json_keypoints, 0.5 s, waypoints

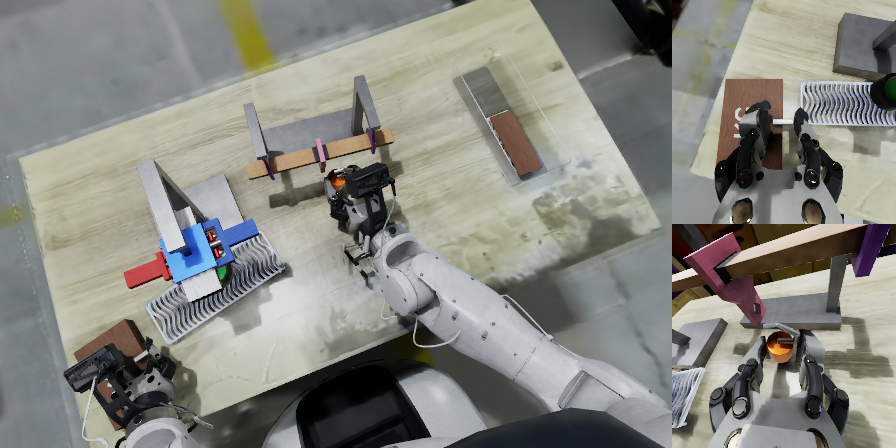R 513 -148 49, 96 15 -22, 9 -96 -26, 41. L 361 274 62, 79 13 -60, 20 -98 4, 31. Camera 219 -15 908, 24 -11 -96, -40 -91 0
{"right": {"points": [397.4, -166.0, 75.7, 510.2, -118.4, 57.3, 515.9, -177.3, 41.6]}, "left": {"points": [266.3, 258.1, 134.4, 365.6, 249.3, 62.9, 355.6, 299.3, 61.0]}}

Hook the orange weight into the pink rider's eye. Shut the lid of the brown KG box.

{"right": {"points": [414.6, -168.0, 78.9, 529.6, -140.4, 56.1, 531.4, -159.7, 50.9]}, "left": {"points": [266.9, 253.6, 129.2, 363.1, 262.3, 57.3, 359.1, 281.9, 57.1]}}
